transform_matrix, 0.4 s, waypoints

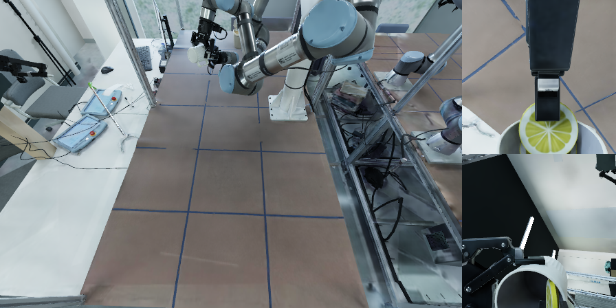R 556 1 384, 53 73 43, 25 34 -90, 17. L 583 41 418, 28 39 -87, -81 59 0, 81. Camera 378 1118 1024, 2 -56 -83, -100 -3 0
right matrix: 0.809 0.253 0.531 0.556 -0.588 0.343 0.733 0.001 0.004 -0.905 0.426 0.384; gripper: 0.017
left matrix: -0.515 -0.810 0.282 0.583 -0.707 0.587 0.394 0.041 -0.485 0.003 -0.875 0.418; gripper: 0.081

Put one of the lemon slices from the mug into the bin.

right matrix: 0.808 0.253 0.532 0.554 -0.589 0.342 0.732 -0.003 0.003 -0.905 0.426 0.382; gripper: 0.016
left matrix: -0.515 -0.810 0.282 0.584 -0.708 0.587 0.393 0.043 -0.484 0.003 -0.875 0.418; gripper: 0.067
